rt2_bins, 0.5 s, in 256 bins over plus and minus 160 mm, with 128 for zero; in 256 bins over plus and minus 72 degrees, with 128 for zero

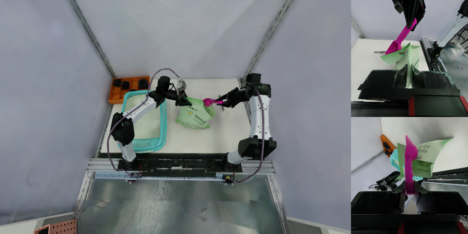R 304 -231 313, 40 53 -75, -67 -38 -63, 21. L 321 -70 279, -14 -98 -15, -98 12 13, 11. Camera -162 -7 970, 49 3 -87, 2 -100 -3

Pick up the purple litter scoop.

0 117 132 99 121 141 149 255 128 128 128 128 128 128 254
